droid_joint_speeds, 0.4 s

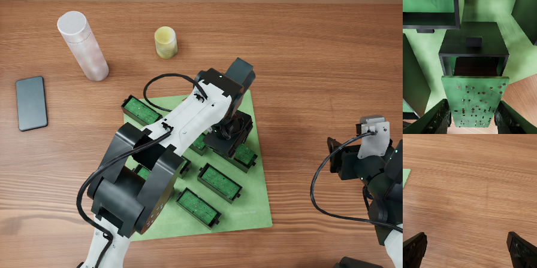R joints -14 57 23 -4 -17 -14, 298 -279 125, 80 10 -59, 12 -99 0, 75. L joints -36 124 93 -58 22 -89, 304 -40 64, -19 -29 -94, 81 -59 2, 34. Camera 45 49 863, 35 -1 -94, -2 -100 1

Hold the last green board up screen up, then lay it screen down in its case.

[0.00, 0.00, 0.00, 0.00, 0.00, 0.00, 0.20, 0.00, 0.01, 0.01, 0.00, 0.00, 0.00, 0.73]
